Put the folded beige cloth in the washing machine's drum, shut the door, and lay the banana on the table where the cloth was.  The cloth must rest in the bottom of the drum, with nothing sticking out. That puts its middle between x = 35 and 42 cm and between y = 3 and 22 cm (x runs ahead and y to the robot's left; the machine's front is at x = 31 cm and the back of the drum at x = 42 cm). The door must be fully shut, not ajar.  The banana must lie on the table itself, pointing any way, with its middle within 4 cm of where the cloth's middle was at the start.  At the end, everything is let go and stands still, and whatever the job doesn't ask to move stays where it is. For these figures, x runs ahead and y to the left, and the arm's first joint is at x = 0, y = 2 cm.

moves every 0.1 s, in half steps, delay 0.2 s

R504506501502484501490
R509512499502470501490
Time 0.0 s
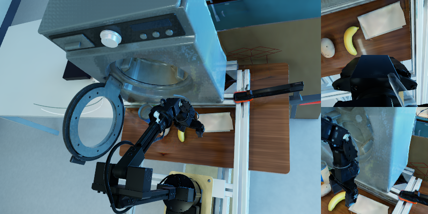C557 R443678303498599488408502538051

R510514502502464501494
R510516502502462501500
R513516501503464499500
R515518500503464499500
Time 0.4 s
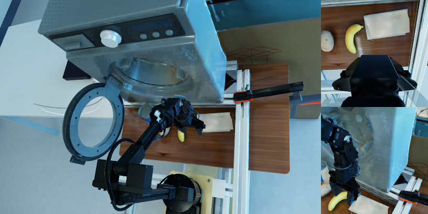C557 R444679304498599489402500518042

R515516500503464499500
R513516499502464501500
R512518496502464501500
R513518494500464500500
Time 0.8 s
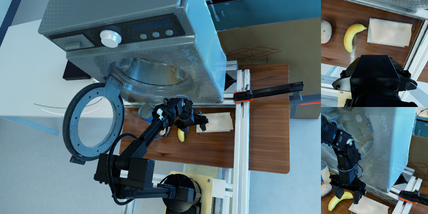C557 R446682306500600492400499491042

R513518494500464500500
R512518496502464501500
R512518496502464501500
R512518496500464500500
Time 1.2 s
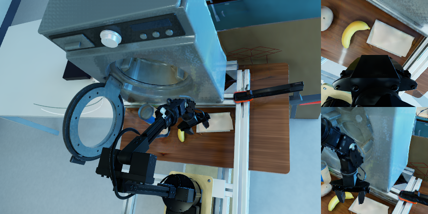C557 R448685307500600494407498464042

R512518496500462500500
R512518496502462501500
R513518494502464501500
R511518494500464500500
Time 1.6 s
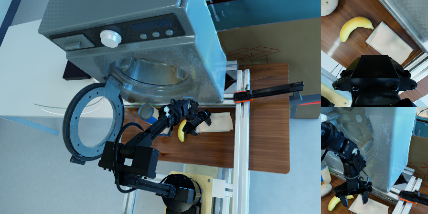C557 R450687308501600496420498440042

R511518494500464500500
R510516496502464501500
R511516494500464500500
R510516496502464501500
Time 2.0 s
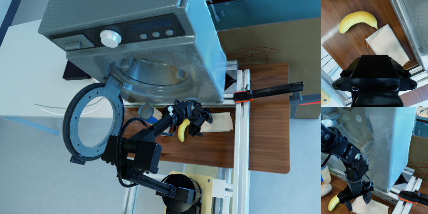C557 R452690309501600498439499421042

R510518496502464501500
R510518496500466500500
R507512492500480500500
R507510494500482500500
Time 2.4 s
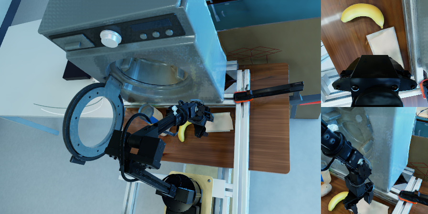C557 R454693310500600500462500407042

R509512495500474500500
R506512496500478500500
R508510497502478501500
R508512497502472501500
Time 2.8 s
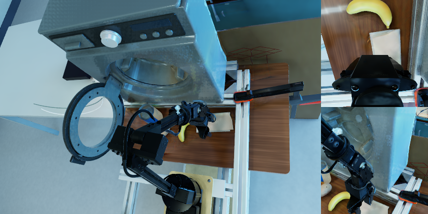C557 R455695310500600500479500402042

R508512497502480501500
R504508495500490500500
R503502497
R501502496
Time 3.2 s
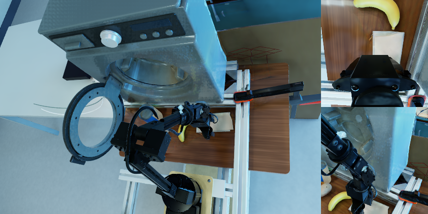C557 R456697310499600501494501400042

R502502494
R502502494
R501502496
R501502496
R501502496
R501502496
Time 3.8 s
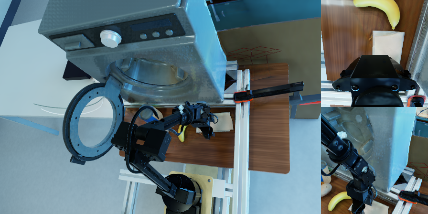C557 R456697310499600502495501400042

hold
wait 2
R500504500
R500510500
R499512497
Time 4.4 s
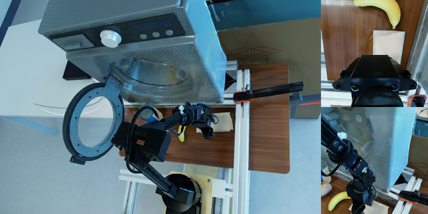C557 R457697310499600502494502400042

R499512497
R500512500
R500512500
R500512500
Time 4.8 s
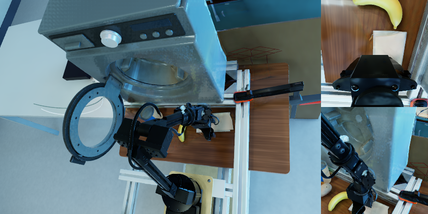C557 R457699310499600502494502400042

R500512500
R500510500
R500512500
R500512500
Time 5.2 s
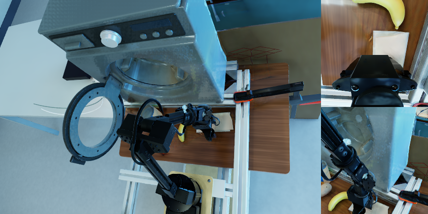C557 R457702310499600502495502400042

R500512500
R500512500
R500512500
R500514500
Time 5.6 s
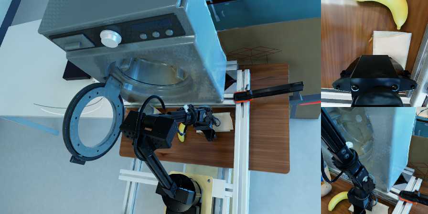C557 R457704310499600502496502400041

R500500500
R500500500
R500502500
R498498499
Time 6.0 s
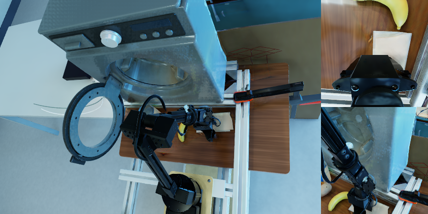C557 R457704310500600502496502400041

R499498497
R500496500
hold
R500498500500500500460
R500498500500500500460
R498500499500500500474
R499500497500500500492
R500498500500500500492
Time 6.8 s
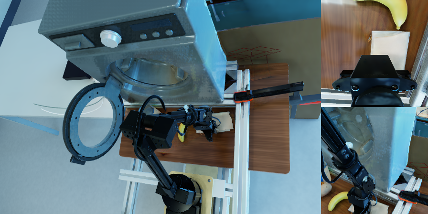C557 R457704310500600502496502400009

R500498500500500500492
hold
R500504500
R500506500
R500508500
R500500500
R500500500
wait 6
R500454500
R500408500
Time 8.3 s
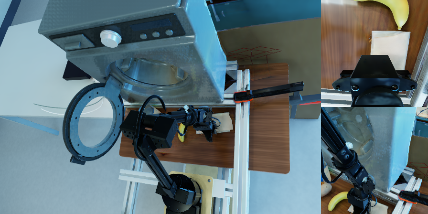C557 R456704310499600502496502400009

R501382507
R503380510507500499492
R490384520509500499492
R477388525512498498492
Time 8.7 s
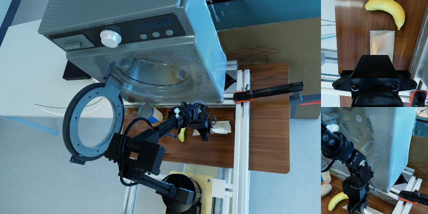C557 R456688307498600496495496400009

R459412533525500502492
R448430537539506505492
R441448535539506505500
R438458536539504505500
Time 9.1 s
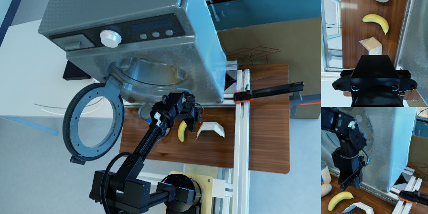C557 R451670311498600506494506400000

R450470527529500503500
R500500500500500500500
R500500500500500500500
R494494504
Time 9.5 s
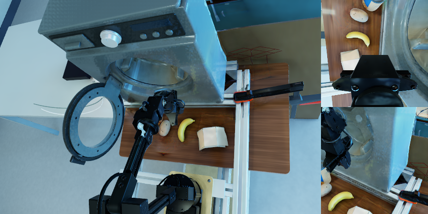C557 R441663317496596527490527404000

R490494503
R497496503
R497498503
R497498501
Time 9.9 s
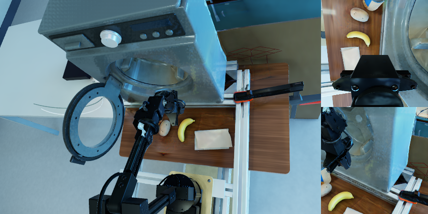C557 R442663317496596527490526404000

R495510496501516503540
R496524490498530506540
R498532484496532505530
R498534484496534505510
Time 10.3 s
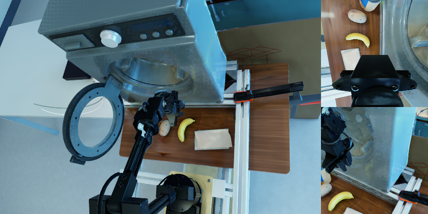C557 R441664316497596527481526405021

R498536484493534506500
R498536484493534506500
R498536484494532504500
R498536484494532504500
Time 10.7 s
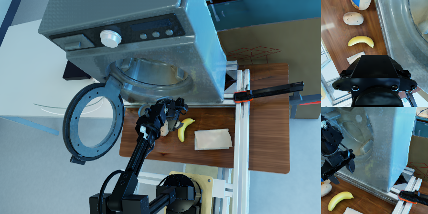C557 R441670313499597526455523414040

R498536484493534506500
R498536484495534507500
R496536483493534506500
R497536481493534506500
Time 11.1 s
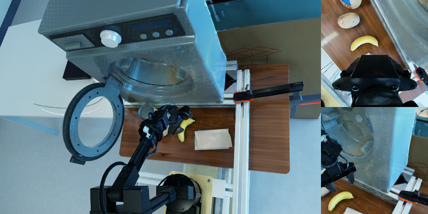C557 R440677310501597523433517428040

R498534484494532504500
R499536482494534504500
R498536484493534506500
R499536482493534506500
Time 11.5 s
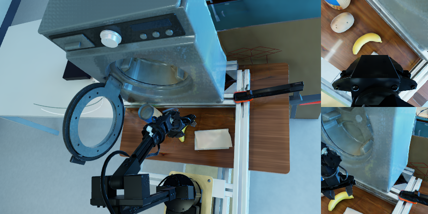C557 R439684307502598519415512448040

R499536482493534506500
R497536481493534506500
R498532484493532506500
R498528484494526504500
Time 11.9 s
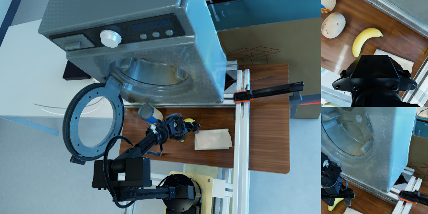C557 R438691304502599515404507472040

R498522488496522505500
R499514491497512503500
R500512494497510501500
R499512493497512501500
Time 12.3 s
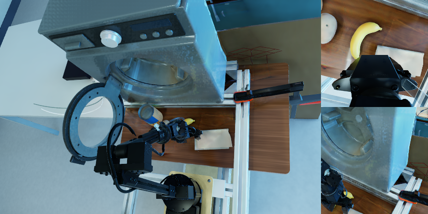C557 R438696302501599512401503488040

R499514491497514503500
R500512494499512504500
R499512491497514503500
R501512492497512501500
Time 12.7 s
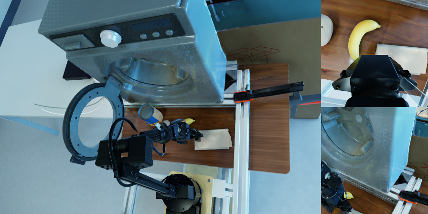C557 R437698301501599511400501496040

R501508496497508501500
R500504496
hold
hold
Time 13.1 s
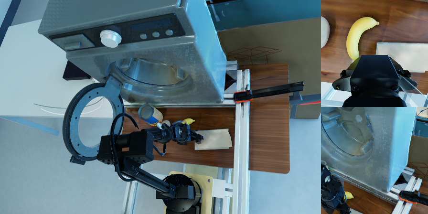C557 R437700301501599510400500502040

hold
R503506497
R504510495
R504512495
R501508496
R501508496498500499500
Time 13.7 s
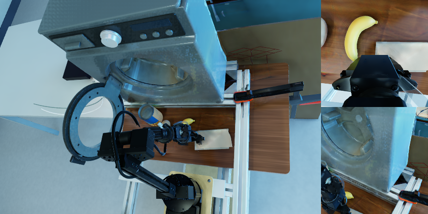C557 R437701300500599510400500504040

R501510498
R501512496
R501508498
R501508498
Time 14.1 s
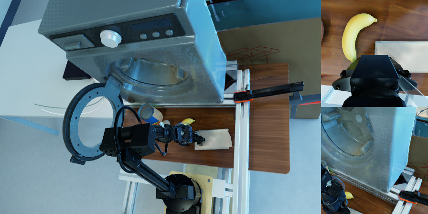C557 R438703300501600510400500504040

R501512498
R500500500
R500500500
R501500498
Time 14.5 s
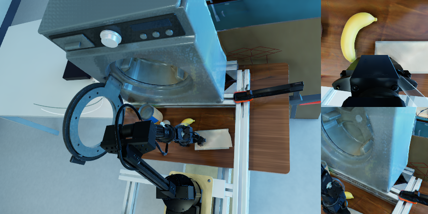C557 R438704300501599510400500504040

R500498500
R499496502
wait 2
R500498500500500500460
R500500500500500500460
R499500502500500500474
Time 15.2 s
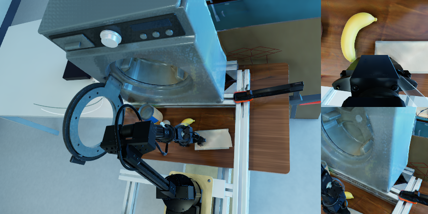C557 R438704300501599510400500504033

R500500500500500500492
R500500500500498500492
R499500502500500500492
hold
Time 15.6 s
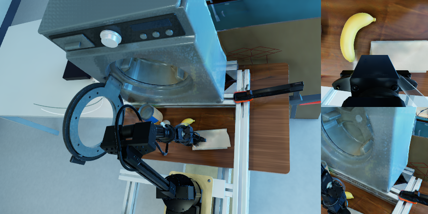C557 R438704300501599510400500505009

R500504500
R500506500
R500508500
R500500500
R500500500
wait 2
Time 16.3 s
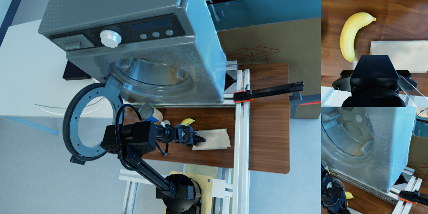C557 R438704300501599510400500505009

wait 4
R505468498
R507434499
R510414506506500500492
R512410509509500499492
R508410512509502499492
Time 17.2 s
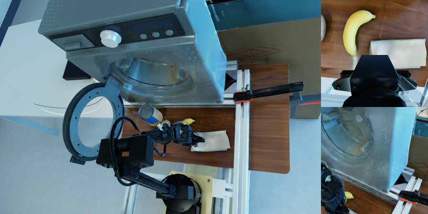C557 R438697297501600505400500504009

R504406517511500500492
R498394521516502498492
R493384523522506498492
R481384531524506499492
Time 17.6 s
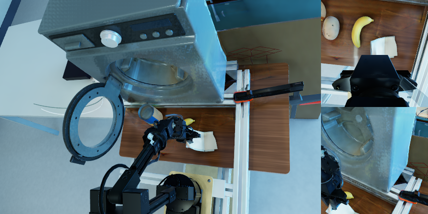C557 R439679298500600505400500505009

R472386536522504498492
R458396550532504496492
R450410560539506494492
R437420565541504495492
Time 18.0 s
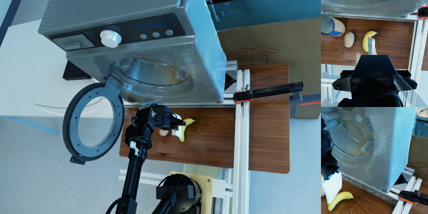C557 R435658304502598518401500511009

R433426570541504495492
R455456542525500497492
R482484512508496501492
R499494502
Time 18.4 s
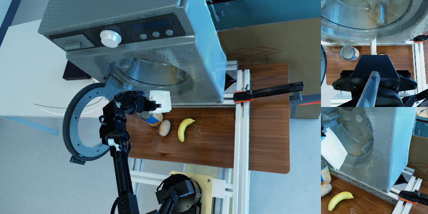C557 R425645315508591540402501517009

R501494503
R501492503
R501492503
R501494503
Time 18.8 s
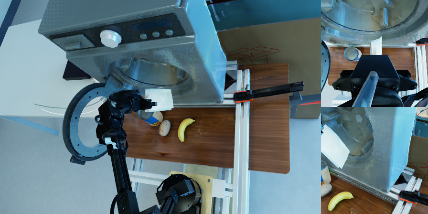C557 R422644316507590542401501515009

R501496503
hold
hold
hold
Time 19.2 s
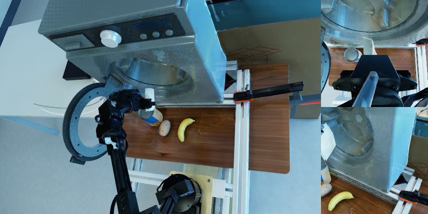C557 R422643316507590543401501515009

hold
hold
hold
hold
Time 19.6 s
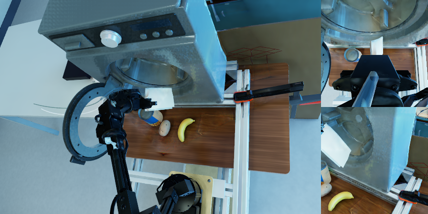C557 R422643316507590543401501515009

hold
hold
hold
hold
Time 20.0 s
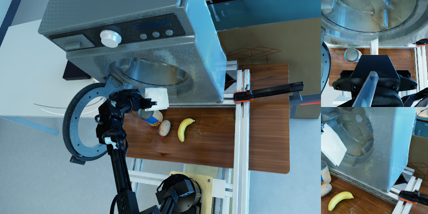C557 R422643316507590543401501515009

hold
hold
hold
hold
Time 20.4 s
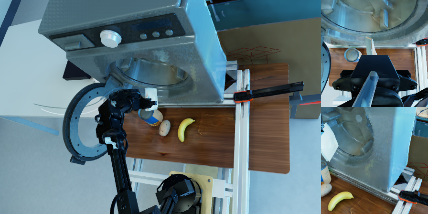C557 R422643316507590543401500515009

hold
hold
hold
hold
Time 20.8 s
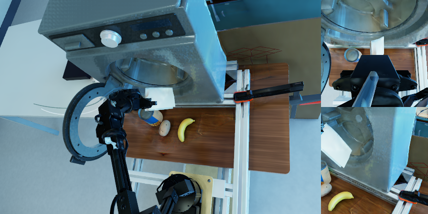C557 R422643316507590543401500515009

hold
hold
hold
hold
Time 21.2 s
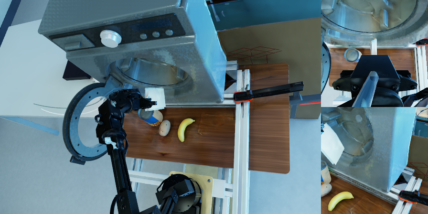C557 R422643316507590543401500515009

hold
hold
hold
hold
